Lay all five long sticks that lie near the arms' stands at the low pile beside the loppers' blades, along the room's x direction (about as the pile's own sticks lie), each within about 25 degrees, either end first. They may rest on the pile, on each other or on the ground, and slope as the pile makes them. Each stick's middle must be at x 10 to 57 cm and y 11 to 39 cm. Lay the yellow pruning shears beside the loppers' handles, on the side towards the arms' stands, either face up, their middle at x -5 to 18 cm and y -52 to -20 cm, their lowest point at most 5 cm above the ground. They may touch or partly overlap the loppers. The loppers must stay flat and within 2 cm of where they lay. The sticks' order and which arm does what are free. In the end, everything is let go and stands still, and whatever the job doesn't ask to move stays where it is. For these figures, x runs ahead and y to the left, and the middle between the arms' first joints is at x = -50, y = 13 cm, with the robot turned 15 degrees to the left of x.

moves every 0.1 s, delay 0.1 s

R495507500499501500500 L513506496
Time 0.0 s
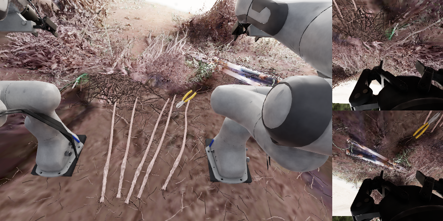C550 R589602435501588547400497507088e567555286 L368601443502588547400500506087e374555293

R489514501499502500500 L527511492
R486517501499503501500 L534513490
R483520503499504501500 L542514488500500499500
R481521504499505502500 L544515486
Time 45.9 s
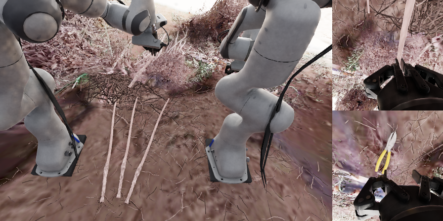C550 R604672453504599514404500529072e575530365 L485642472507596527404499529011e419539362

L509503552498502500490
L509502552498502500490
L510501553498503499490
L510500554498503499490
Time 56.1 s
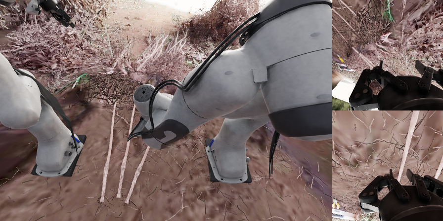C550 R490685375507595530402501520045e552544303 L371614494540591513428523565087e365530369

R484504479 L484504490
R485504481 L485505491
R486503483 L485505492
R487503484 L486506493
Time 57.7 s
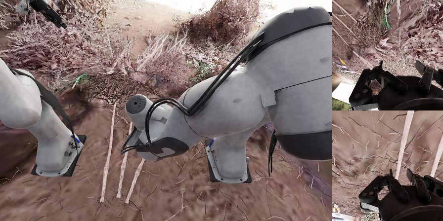C550 R485687365506595530402500521045e553548297 L363613490540591512428523566087e359531366

hold
hold
L500500502
L500500502
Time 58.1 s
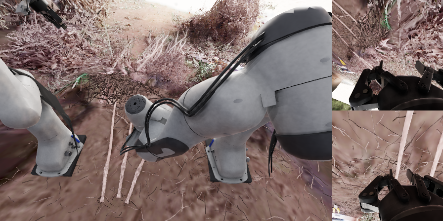C550 R484687365506595529402500521045e553548297 L363614489540591511428523565087e358531366

L500500502
L500500502
hold
hold
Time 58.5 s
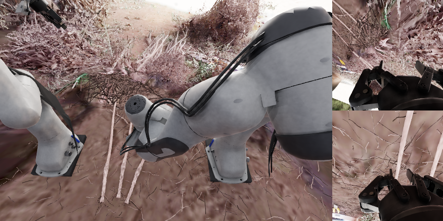C550 R484687365506595529402500521045e552548297 L362614490539591512427523565087e358531366

hold
R499506501
R497513501
R497518501500501500500
R495521501
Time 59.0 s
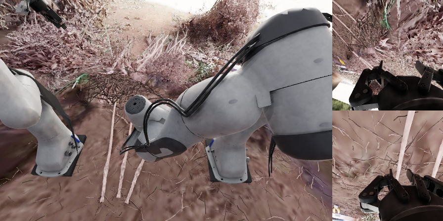C550 R485688365507595529402501521045e551548297 L362614490539591512427523565087e358531366

R495517502
R495514502
R495508502
R495504501502499502500
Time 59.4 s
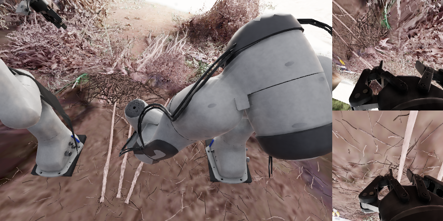C550 R485694365509596528403502523045e545550298 L363614490539591512428523565087e358531366

R495502501502499502500
R496501501502499502500
R496501502503499502460
R496500502503499502460
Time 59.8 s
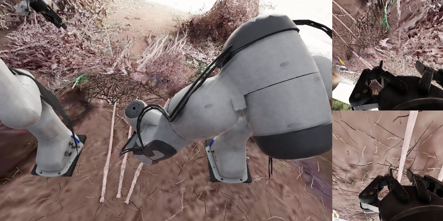C550 R484694365509596528403502523043e544550298 L363614490539591512428523565087e358531366

R498500502502499502460
R499500502502500501469
R500500501501500500478
R501500501500500500488
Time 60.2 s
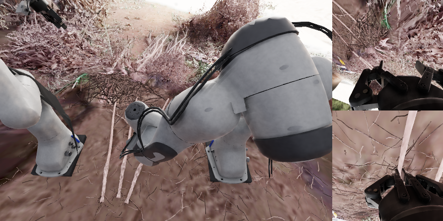C550 R483694365507595529402500522013e544550298 L363614490539591512428523565087e358531366

R501500501500500500489
R501500501500500500489
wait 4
R500478502
R499456504
R498436505e557488490
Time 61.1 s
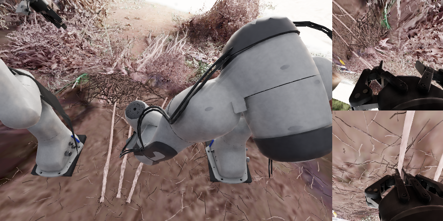C550 R482692367506595530402499521011e546550298 L363614490539591512428523565087e358531366

R499427502e564492486
R499424503
R498423506
R500444505
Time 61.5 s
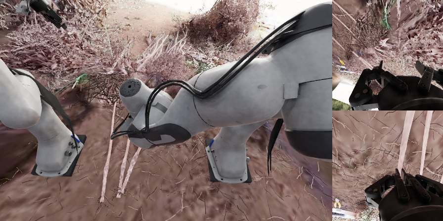C550 R481675369505596528403499523011e559546297 L363614490539591512427523565087e358531366

R500464501
R502482498501499497490
R504491497501499497490
R503493496
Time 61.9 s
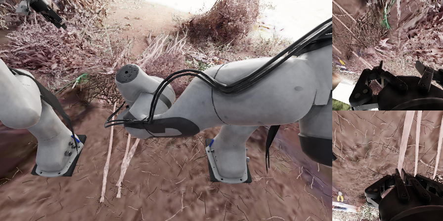C550 R480662371505595530403498523011e566548293 L363614490539591512427523565087e358531366

R502494495
R501494495
R500495497
R500497498
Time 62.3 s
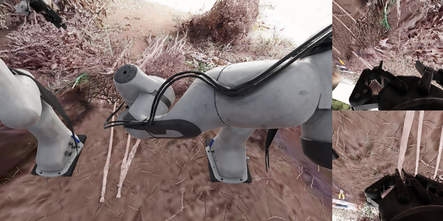C550 R481661371507595530402500522011e567549292 L363614490539591512427523565087e358531366

hold
hold
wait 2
R499481505
R497462510
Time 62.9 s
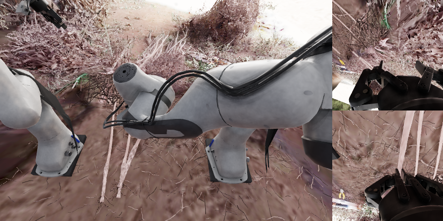C550 R481660370507595530402500522011e568549292 L363614490539591512427523565087e358531366

R496447522
R495441531
R498453538
R500466542
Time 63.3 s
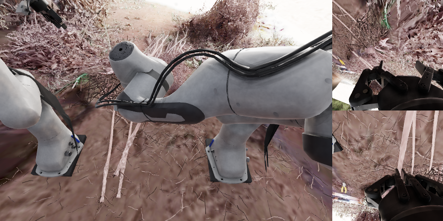C550 R480645377507595530403500523011e570549292 L363614490539591512427523565087e358531366

R501477544
R502487547
R501493548
R499497548
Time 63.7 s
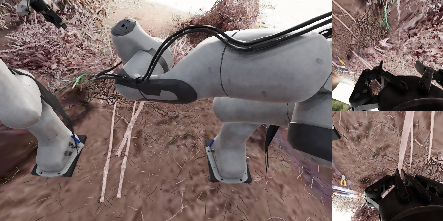C550 R481637389507595531403499523011e567548293 L363614490539591512427523565087e358531366

R497501550
R495504551498498501490
R495506551498498502490
R494507550497498502490
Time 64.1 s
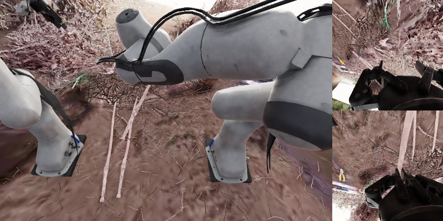C550 R484635403509595531403501524011e559545298 L363614490539591512427523565087e358531366

R493508550497498502490
R492508550498498502490
R491509550498498503490
R491509550498498503490
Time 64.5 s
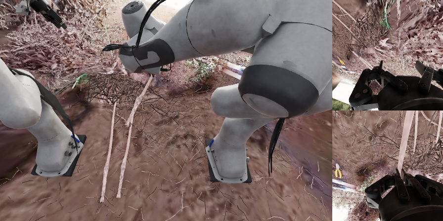C550 R486636420509595530403501524011e552539310 L363614490539591512427523565087e358531366

R491508550497498504490
R491508550497498504490
R491508551497498504490
R490508550497497505490
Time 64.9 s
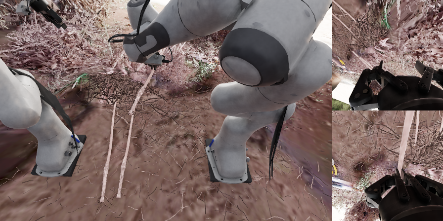C550 R487637434509595529403501525011e547535323 L363614490539591512427523565087e358531366

R489507550497497505490
R488507550497497506490
R488506550497498506490
R487505550497499507490
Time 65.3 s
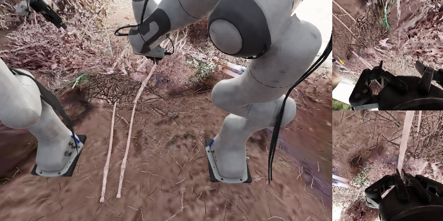C550 R489639449509596528403502523011e546533339 L363614490539591512427523565087e358531366

R485503543497500508490
R482500534497500510490
R482496535498500510490
R485496540499499508490
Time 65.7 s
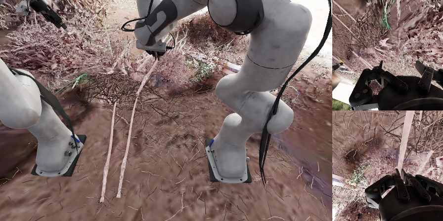C550 R490641462507597524403501524011e548532356 L363614490539591512427523565087e358531366

R488500544500499506490
R492504548500499503490
R494508551
R494509552500499501490
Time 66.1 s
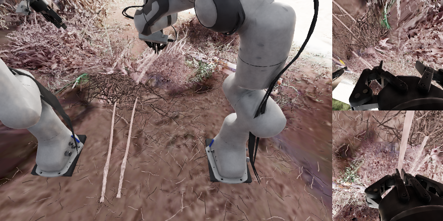C550 R489639474500597522403494524011e542535361 L363614490539591512427523565087e358531366

R494509552
R494509552499499501490
R493508553498499502490
R493508553498499502490
